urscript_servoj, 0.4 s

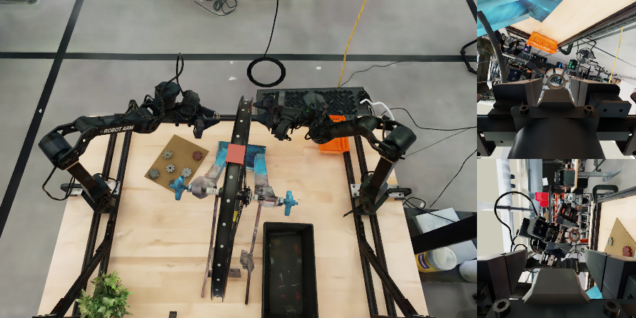R joints -47 103 44 61 -39 -89, 264 -65 217, 14 99 1, 1 1 -100, 67. L joints 47 96 53 16 31 -5, 261 72 183, 19 -91 -37, 90 31 -31, 39. Camera -290 -5 1033, 42 0 -91, 0 -100 1
servoj([-0.8131, 1.7995, 0.7711, 1.0720, -0.6732, -1.5474]) # right
rq_move(41) # right
servoj([0.8244, 1.6676, 0.9314, 0.2743, 0.5341, -0.0786]) # left
rq_move(131) # left

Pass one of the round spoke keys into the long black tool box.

rq_move(45) # right
servoj([0.7984, 2.0580, 1.1983, 0.7983, 0.8665, 0.0325]) # left
rq_move(255) # left
